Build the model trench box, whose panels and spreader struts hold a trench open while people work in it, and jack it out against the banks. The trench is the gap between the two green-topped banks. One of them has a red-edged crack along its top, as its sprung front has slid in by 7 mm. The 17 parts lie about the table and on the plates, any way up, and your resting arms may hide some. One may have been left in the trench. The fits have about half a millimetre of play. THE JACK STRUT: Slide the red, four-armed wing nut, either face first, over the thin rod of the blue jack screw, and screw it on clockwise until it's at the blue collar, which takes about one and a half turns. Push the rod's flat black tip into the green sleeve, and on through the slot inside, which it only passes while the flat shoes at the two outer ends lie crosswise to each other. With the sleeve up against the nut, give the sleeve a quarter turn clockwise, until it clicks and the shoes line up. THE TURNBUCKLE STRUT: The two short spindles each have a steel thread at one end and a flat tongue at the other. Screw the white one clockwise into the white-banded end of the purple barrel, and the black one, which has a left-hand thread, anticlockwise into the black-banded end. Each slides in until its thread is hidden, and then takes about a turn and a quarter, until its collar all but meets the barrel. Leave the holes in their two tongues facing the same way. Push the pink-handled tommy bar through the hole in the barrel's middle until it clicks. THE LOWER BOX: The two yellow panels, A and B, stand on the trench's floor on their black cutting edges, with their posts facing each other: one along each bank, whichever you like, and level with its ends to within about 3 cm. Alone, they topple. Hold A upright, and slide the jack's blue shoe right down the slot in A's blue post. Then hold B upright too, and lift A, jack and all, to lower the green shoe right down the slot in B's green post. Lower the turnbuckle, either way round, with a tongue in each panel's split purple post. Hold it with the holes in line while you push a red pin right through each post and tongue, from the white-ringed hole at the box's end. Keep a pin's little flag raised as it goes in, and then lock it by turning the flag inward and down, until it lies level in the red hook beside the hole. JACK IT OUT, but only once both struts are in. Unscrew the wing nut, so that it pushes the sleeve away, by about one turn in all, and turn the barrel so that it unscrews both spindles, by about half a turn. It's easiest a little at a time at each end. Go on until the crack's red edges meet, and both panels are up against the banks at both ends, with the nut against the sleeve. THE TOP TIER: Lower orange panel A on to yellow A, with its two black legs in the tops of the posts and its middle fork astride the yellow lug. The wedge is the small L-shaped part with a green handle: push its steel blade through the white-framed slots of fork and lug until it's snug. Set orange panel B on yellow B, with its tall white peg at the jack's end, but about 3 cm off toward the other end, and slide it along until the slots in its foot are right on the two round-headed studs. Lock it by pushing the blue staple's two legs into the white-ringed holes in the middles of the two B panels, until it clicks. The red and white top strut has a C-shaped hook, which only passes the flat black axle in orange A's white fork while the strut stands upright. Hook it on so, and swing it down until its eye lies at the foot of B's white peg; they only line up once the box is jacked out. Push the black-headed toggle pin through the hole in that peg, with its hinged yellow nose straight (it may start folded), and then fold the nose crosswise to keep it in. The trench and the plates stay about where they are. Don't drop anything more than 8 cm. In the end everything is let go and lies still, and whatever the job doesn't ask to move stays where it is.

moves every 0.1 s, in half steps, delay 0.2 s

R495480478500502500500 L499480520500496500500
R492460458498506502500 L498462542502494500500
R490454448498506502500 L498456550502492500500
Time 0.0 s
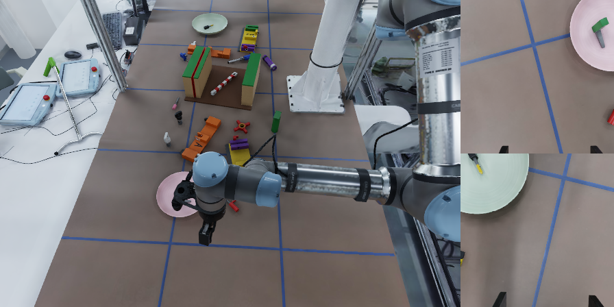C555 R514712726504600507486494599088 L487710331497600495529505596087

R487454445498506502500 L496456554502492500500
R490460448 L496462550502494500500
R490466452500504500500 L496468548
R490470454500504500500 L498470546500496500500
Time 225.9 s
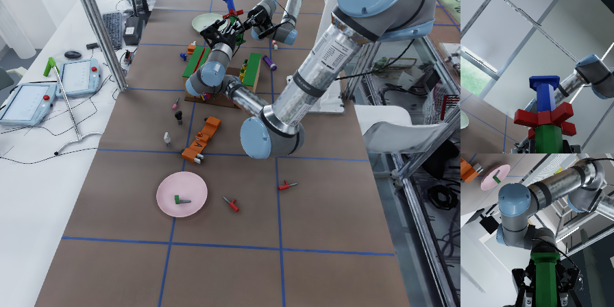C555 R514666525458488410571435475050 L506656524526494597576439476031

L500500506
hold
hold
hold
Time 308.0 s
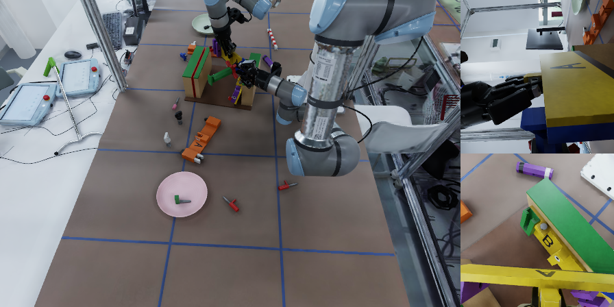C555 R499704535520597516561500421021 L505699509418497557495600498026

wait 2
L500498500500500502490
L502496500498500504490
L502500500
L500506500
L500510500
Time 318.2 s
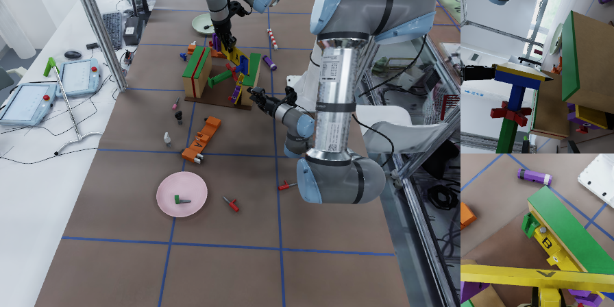C555 R499697535520597516561500421021 L521714484438516577533594506045

R500500500490456492490 L489516472504522458500
R500502502481412485490 L485518477504522454500
R500502502471372479490 L479522485504524448500
R500502502467344476490 L476526491501526444500
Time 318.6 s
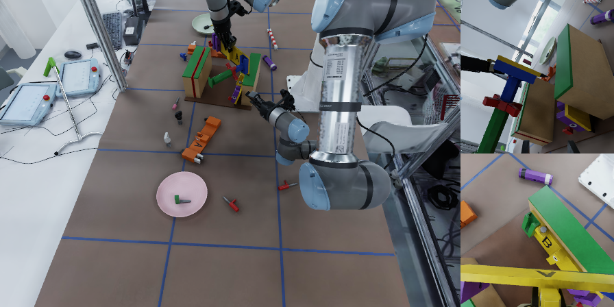C555 R499696535520597516565499424021 L521716480449524583549587505045

R500504502467340476490 L472530499499524444500
R500506504467344476490 L470530509498522446500
R500506504471362477490 L473526513498518452500
R498504504477396487490 L473524519496516456500
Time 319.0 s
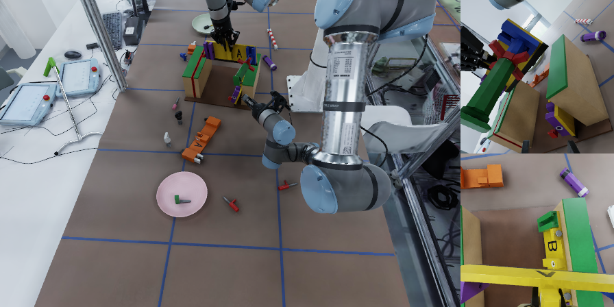C555 R499696534520597515595484473021 L518719479465532588567574500045

R496502506484428493490 L473524525496514460500
R494500506486452501490 L473524529496514462500
R492498506488468505490 L475520527497512468500
R490496506490474506490 L477520529495510470500
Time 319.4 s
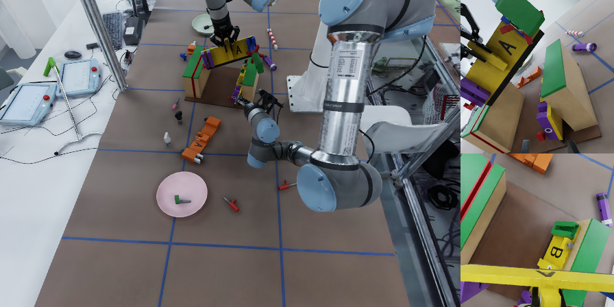C555 R499696534519597514595478522021 L515722482478539590580560493045

R488496507490476506490 L477520531495510472500
R486496509490476506490 L477520533495510472500
R484496509490476508490 L478520535495510472500
R486496509490478508490 L479520533495508476500
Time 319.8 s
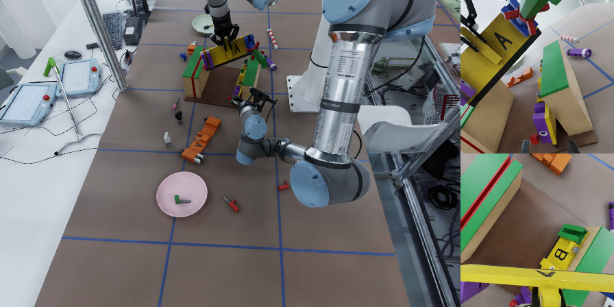C555 R498695535516598512592481535021 L513724485488543590587549488045

R482496509490476508490 L480520535495508476500
R480498511490472508490 L482520535493506478500
R476498511492470508490 L482520537493506478500
R477498513492470508490 L482518535493506480500
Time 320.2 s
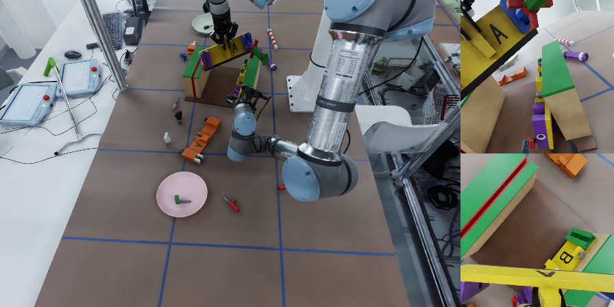C555 R496694535512599509589485544021 L511726489495545589590540485045

R471500513492466508490 L485512527495504484500
R465500516492460510490 L489508517498502490500
R465502516494462510490 L492504508498502494500
R461504518494458510490 L496502502
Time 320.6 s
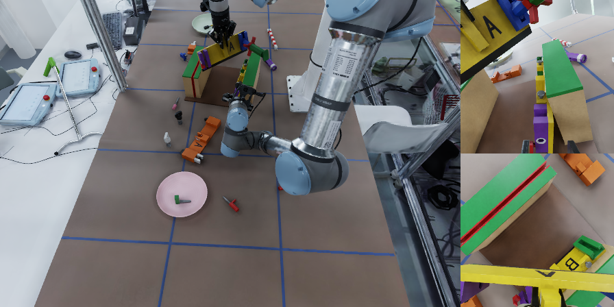C555 R493693536507600506582491556021 L509729494502548588593531481045

R459506518497456512490
R461508518496460510490
R463510518499460512490
R463512518499460512490
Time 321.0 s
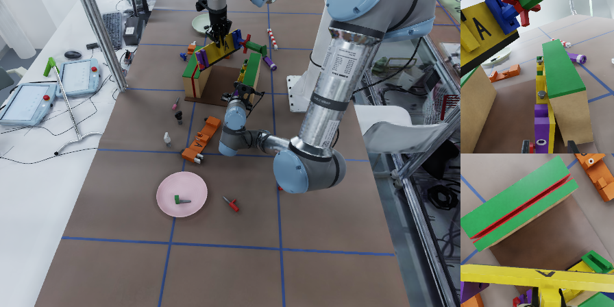C555 R488693538501600504571496570021 L508729495504548588594529480045

R465512518500462510490
R471512515500468510490
R473514513502470508490
R475516513502472508490
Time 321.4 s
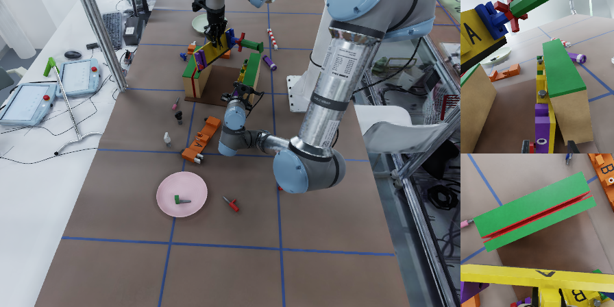C555 R484693539496600503559500581021 L508729495504548587594529480045

R477516513502474508490
R479518513502474508490
R481516513502476508490
R484514511502482506490
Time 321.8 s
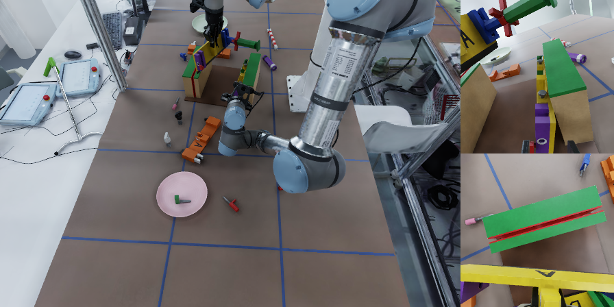C555 R481694540492600503548501588021 L508729495504548587594529480045

R488514509504484506490
R490514506504484506490
R490516506504484508490
R492518506504484508490
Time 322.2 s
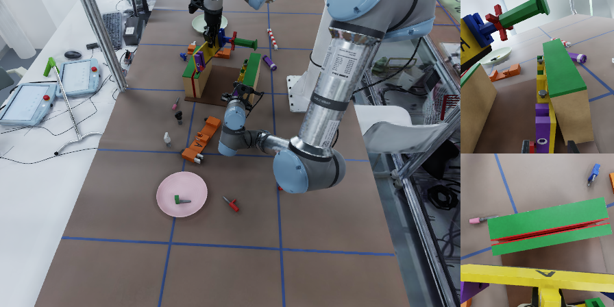C555 R479695542488599503541502591021 L508729495504548587594529480045

R492516506504486506490
R494514506504486506490
R494514506502488506490
R494514504502488504490
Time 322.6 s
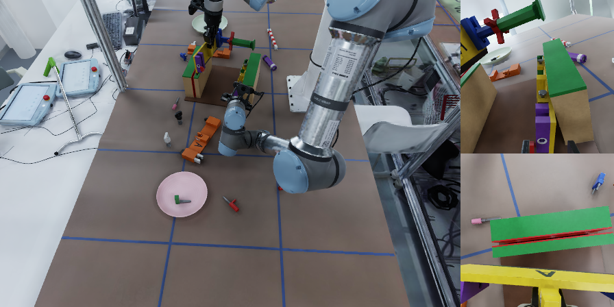C555 R477696542485599504535502594021 L508729495504548587594529480045

R496514504502490504490
R498512504502492504490
R498512504502492504490
R498512504502492504490
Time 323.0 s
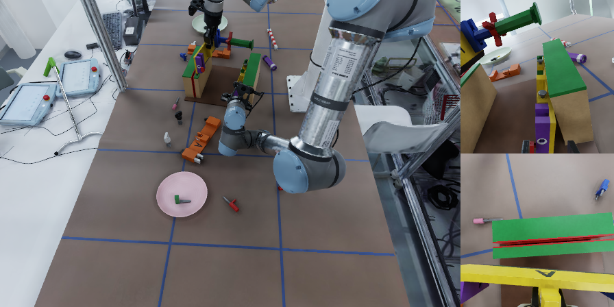C555 R476697542483598504530502595021 L508729495504548587594529480045

R498512504504492504490
R498512504504492504490
R498512504504490504490
R498514504504490506490
